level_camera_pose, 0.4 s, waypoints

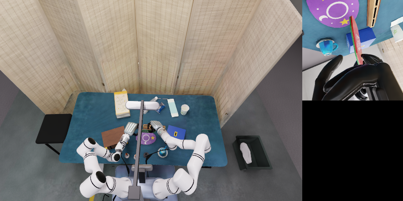R 0 1257 553, -80 56 -22, -19 11 98, 7, tips -17 106 100, -41 119 136, -43 79 93, -54 79 74, -68 84 61. L -75 1251 554, 80 59 2, 22 -33 92, 34, tips 31 93 120, 53 124 136, 49 78 87, 63 78 74, 72 83 55. Camera 1402, 2 83 56, 100 -2 0
R500814388420556478481511598007t500500500i500500500m500500500r500500500l500500500 L481813388580559502522467592034t500500500i500500500m500500500r500500500l500500500

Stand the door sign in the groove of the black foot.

R500814388420556479481511598000 L483813390579561494522481596039t500501499
